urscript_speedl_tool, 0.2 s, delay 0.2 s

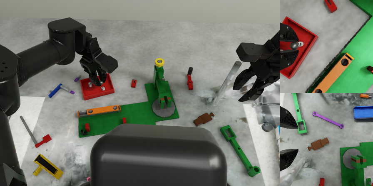R 347 622 448, -25 97 -3, -12 0 99, 44. L -174 759 612, 7 100 3, -62 7 -78, 17. Camera 833, 0 81 59, 100 0 0

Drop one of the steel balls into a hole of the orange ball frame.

speedl(in_tool([0.000, 0.000, 0.000, 0.00, 0.00, 0.00]), a=5) # right
rq_move(146) # right
speedl(in_tool([0.176, -0.006, 0.021, 0.05, 0.06, -0.42]), a=5) # left
rq_move(250) # left
